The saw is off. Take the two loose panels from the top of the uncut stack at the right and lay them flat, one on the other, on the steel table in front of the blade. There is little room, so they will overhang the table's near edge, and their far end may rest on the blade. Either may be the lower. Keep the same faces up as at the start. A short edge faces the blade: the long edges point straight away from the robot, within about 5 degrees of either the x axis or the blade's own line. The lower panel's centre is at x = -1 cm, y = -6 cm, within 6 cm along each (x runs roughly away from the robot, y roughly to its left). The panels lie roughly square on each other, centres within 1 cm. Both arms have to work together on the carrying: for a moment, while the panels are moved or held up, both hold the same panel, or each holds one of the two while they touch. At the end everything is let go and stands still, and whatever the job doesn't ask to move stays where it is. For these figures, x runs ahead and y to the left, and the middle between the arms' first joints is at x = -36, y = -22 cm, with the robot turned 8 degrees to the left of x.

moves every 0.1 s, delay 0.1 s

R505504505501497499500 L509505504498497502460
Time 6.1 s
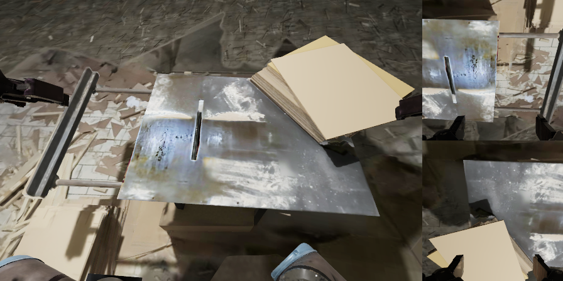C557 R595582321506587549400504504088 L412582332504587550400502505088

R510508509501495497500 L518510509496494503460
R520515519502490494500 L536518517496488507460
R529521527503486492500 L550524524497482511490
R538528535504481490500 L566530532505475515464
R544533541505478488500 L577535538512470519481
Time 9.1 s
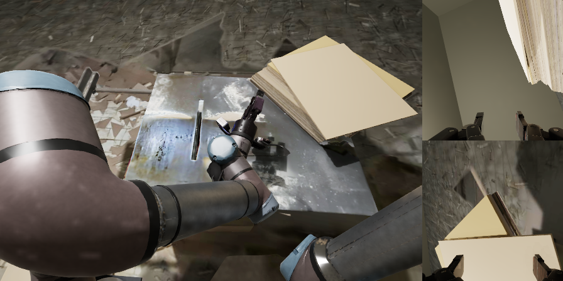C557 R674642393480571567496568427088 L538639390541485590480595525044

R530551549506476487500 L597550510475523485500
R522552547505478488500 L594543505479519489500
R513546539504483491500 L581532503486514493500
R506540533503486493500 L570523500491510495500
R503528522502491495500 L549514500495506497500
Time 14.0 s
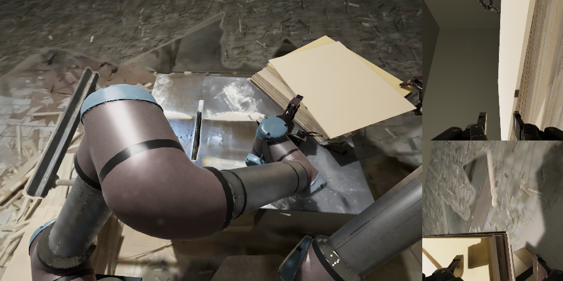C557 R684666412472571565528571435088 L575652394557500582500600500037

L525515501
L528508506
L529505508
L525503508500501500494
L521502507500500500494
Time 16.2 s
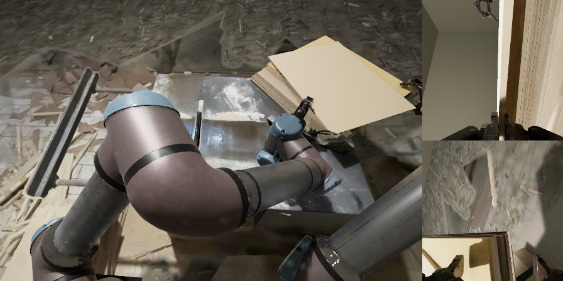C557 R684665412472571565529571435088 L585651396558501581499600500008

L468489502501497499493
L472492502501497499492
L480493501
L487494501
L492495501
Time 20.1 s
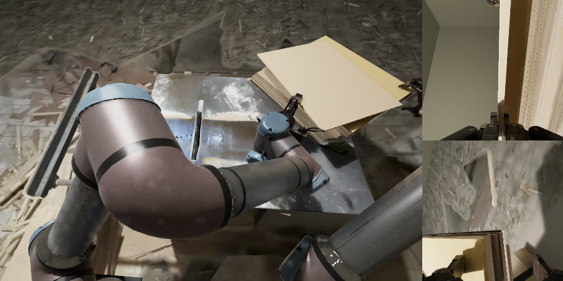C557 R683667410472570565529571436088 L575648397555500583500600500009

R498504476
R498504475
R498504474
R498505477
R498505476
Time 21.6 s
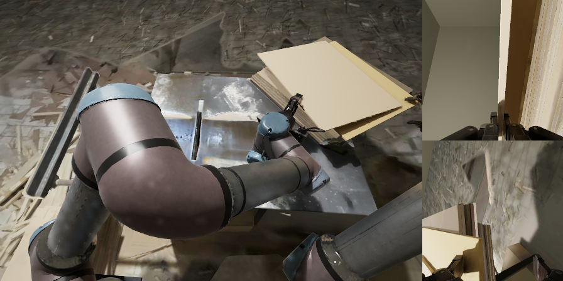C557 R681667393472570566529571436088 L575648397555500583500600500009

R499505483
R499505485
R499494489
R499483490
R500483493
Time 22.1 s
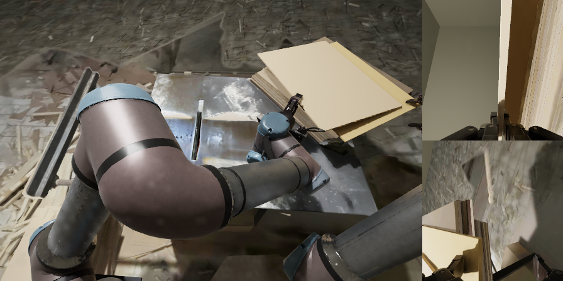C557 R681667390472570565529571436088 L575648397555500583500600500009

R500484497
R501490499
R501495499
R500500500
R500500500
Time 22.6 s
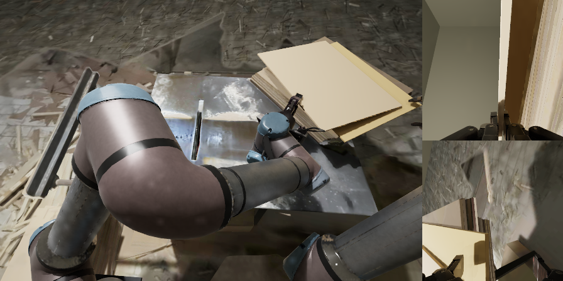C557 R680664389472571565528571435088 L575648397555500583500600500009

hold
hold
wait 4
R500499501500497502500
R499498501500493504500
R498496502502487507500
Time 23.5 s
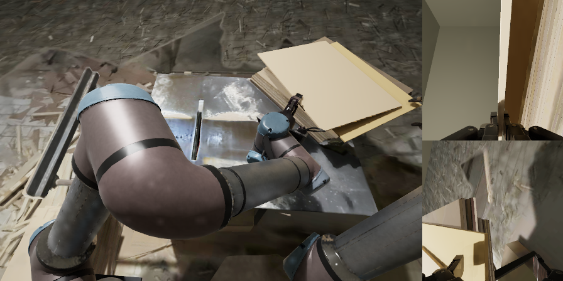C557 R680664389471571565529571435088 L575648397555500583500600500009

R498496503503482511500
R498495503507478514500
R497494504510475517500
R497493505515476520500
R497492505518477521500
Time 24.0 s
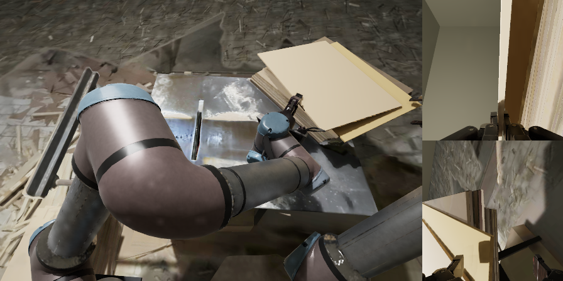C557 R679663390451564560532577444088 L575648397555500583500600500009

R498491506522481523483
R498490506525485523483
R499489507528491523470
R499489507530496523470
R500490508529503520467
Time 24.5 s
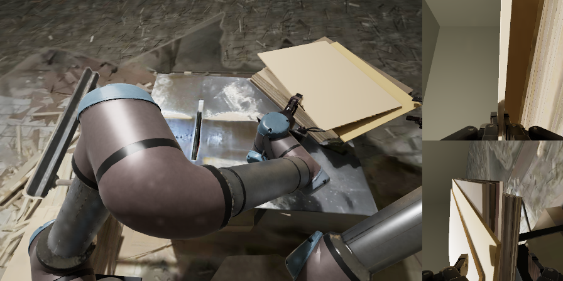C557 R678660391427536559521593470074 L575648397555500583500600500009

R501490508527508518474
R502492507522511514470
R503494506518512511474
R503496505511509507466
R503498503507507504471
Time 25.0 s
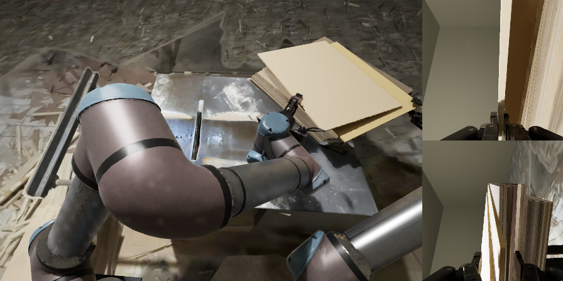C557 R677657393428505569503600495040 L575648397555500583500600500009

R503499502503504502464
R502500501502502501469
R500498499501502501479 L498500500
R498496497500502501485 L496500499
R491494492500503501493 L490500499500502500492
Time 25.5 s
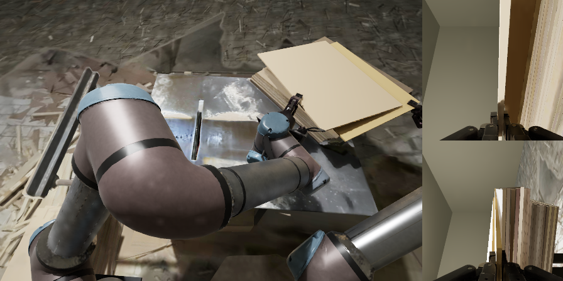C557 R678657394430500572500600500007 L575648397555500583500600500009

R485493487500503500493 L484500498500503500492
R478493481500504500493 L477500498500505500492
R472495477500505499493 L471501498500506500492
R467496474500506500493 L467501498500506500492
R465497473500507500493 L465501498500507500492
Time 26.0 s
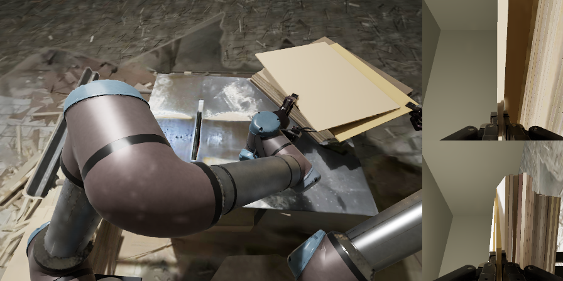C557 R673656390433500574499600500007 L570648396558500581500600500009

R464499473500507500493 L465501498500507500492
R464500474500507500493 L465501498500507500492
R466503476500507499493 L468501499500506500492
R468504478500506499493 L470501499500505500492
R474505483500505500493 L476501499500504500492
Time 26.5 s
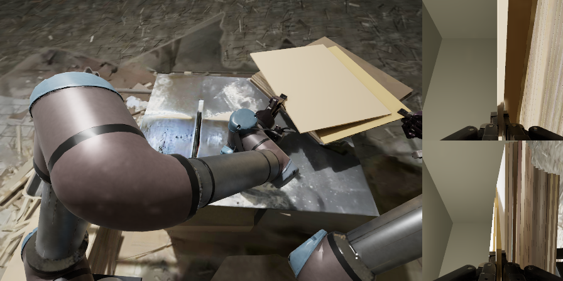C557 R662656382439500579499600500007 L560648396564500577500600500009

R480504487500504500493 L481500500500503500492
R487503491 L488500500
R493501495 L492500500
R496500497500501500515 L496501500
R499499498500500500515 L497501500
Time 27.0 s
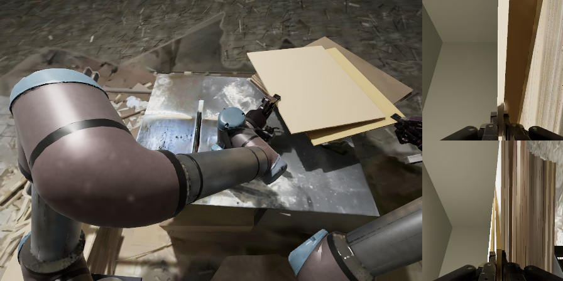C557 R656657379442500581499600500007 L555648395566500575500600500009

R500497499500500500537
R500494499500500500537
R500495499500500500531
R500496500500500499522
R500497500500500499512
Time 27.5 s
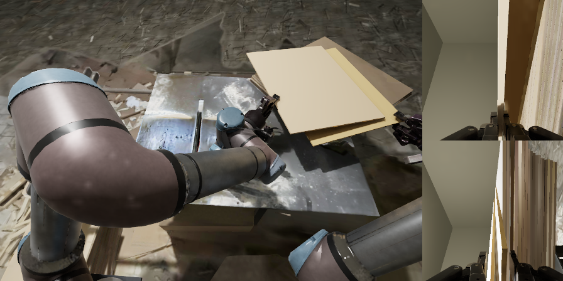C557 R656656378442500581499600500038 L554648395566500575500600500009

hold
hold
hold
hold
hold
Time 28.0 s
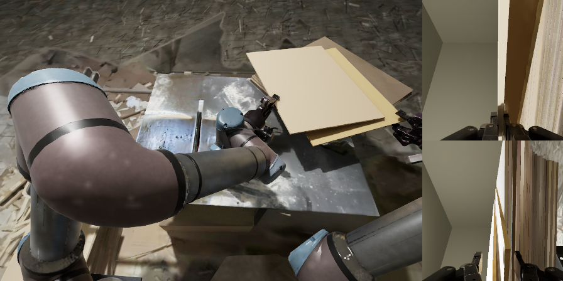C557 R656656378442500581500600500044 L554648395566500575500600500009

hold
R499500500 L503500498
R498500499 L506500497500501500492
R495500499 L512500493
R493500499 L518500490500503500492
R491500499 L523500487500503500492
R489500499 L527501485500504501492
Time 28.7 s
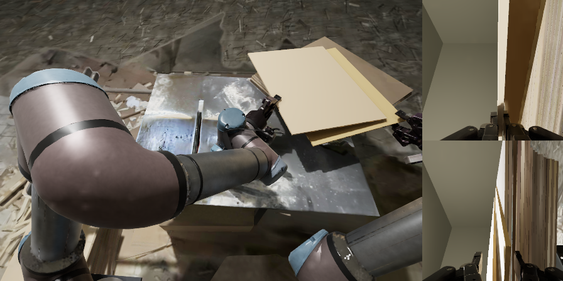C557 R655656378442500581500600499044 L556648394567500574500600500009

R488500499500501500500 L525509487500503501491
R488500498 L523516489
R488500498 L519522493
R489500499 L515526496
R490500499 L511524498
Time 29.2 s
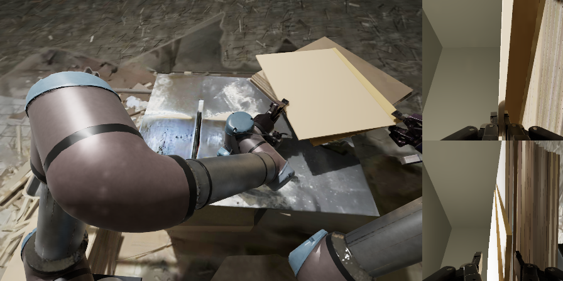C557 R652655377442500582500600499044 L563650391569500573500600500009

R492500499500501500500 L508522499
R494500500 L506516500
R497500500 L504511500
L503508499
L502505499
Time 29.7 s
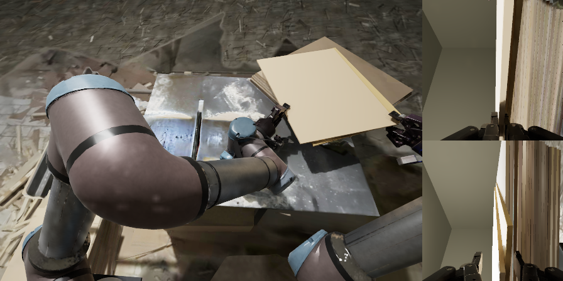C557 R650655377443500582500600499044 L565655391569500572500600500008

L502504499
L501503499
L501502499
hold
hold
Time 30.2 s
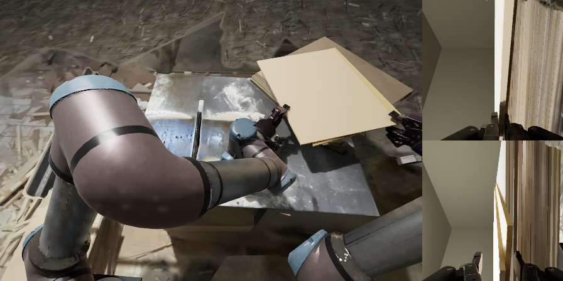C557 R650655377443500582500600499044 L565656391569500572499600500008

hold
hold
L500500500500501500514
L499501500500501500513
L493502496500500500513
L485503491499500500513
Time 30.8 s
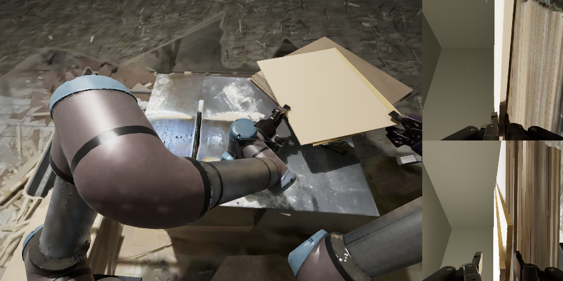C557 R650655377443500582500600499044 L566656390569500572499600500009

L476503486499499500511
L470502481
L472502483
L477501485
L484501489500499499480
